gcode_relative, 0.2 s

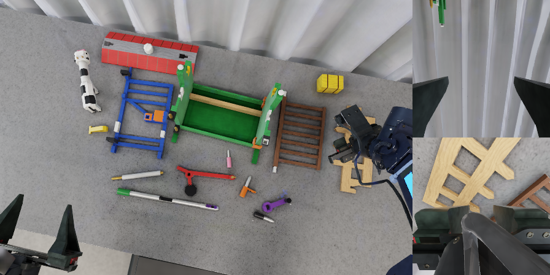R 523 -366 44, 31 6 -95, -55 82 -13, 39. L 246 248 290, 100 -2 -9, 2 100 -5, 86. Camera 311 -16 768, 21 3 -98, 18 -98 1

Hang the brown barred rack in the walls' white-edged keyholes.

T1 G91 G1 X-3.6 Y31.3 Z0.8 A-3.1 B4.6 C14.4 S39.3
